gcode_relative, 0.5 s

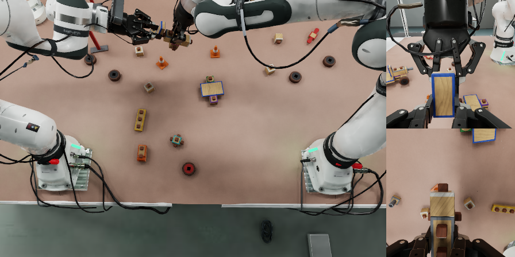R 373 82 257, -1 40 -92, -100 -3 -1, 32. L 375 134 278, 2 -93 -37, -100 -2 0, 31. Camera -264 -1 1123, 31 1 -95, 1 -100 0

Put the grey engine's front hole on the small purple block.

T1 G91 G1 X0.0 Y0.0 Z0.0 A0.0 B0.0 C0.0 S0.0
T2 G91 G1 X0.1 Y-1.5 Z-0.9 A0.0 B0.0 C0.0 S0.3
